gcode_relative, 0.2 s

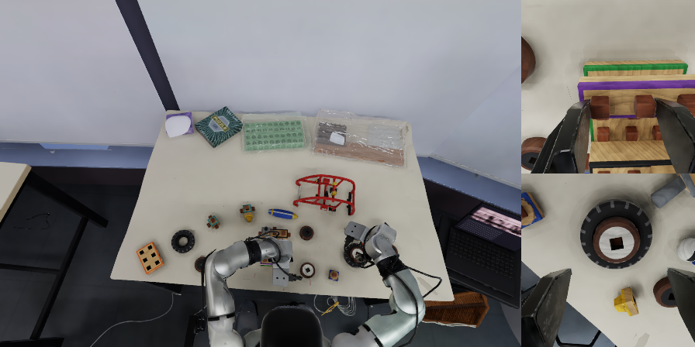R 294 -271 102, 1 1 -100, 83 -56 0, 71. L 255 8 61, 2 2 -100, -1 100 2, 45. Camera 71 60 1021, 48 2 -88, 4 -100 0

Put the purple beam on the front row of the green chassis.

T2 G91 G1 X-0.1 Y0.1 Z-2.0 A-0.1 B0.3 C-0.1 S30.8
